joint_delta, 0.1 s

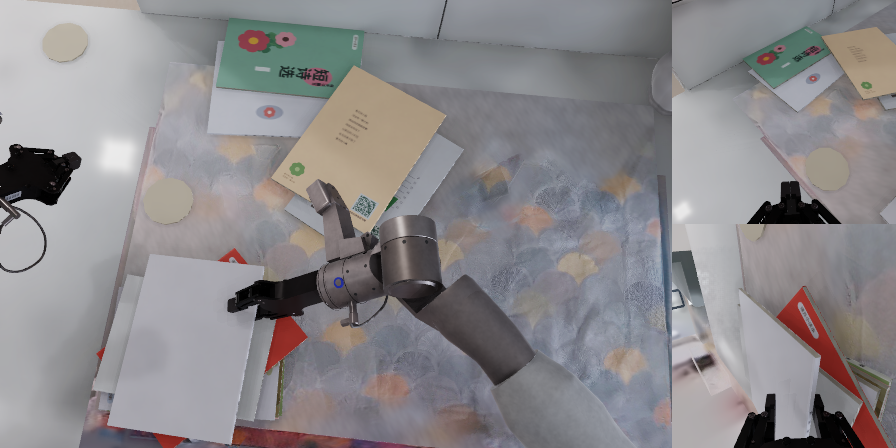R joints 37 10 -52 -75 136 52 -48, 350 160 58, -19 80 -57, -3 -59 -81, 33. L joints -2 70 5 -85 -45 20 -45, 506 404 142, 65 -52 -56, -62 -78 0, 0. Camera 163 19 962, 33 3 -94, 10 -99 0

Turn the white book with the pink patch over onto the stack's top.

R492534507476514511496501
